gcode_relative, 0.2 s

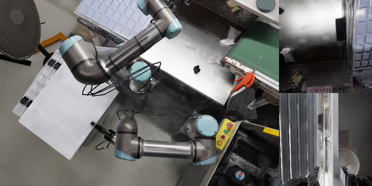R -396 312 -105, -10 99 -5, -3 4 100, 45. L 382 292 437, 49 1 -87, -1 100 1, 88. Camera -326 -33 1478, 18 15 -97, 64 -77 0

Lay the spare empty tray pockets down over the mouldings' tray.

T1 G91 G1 X-0.2 Y1.8 Z-0.1 A0.0 B0.0 C0.0 S45.1
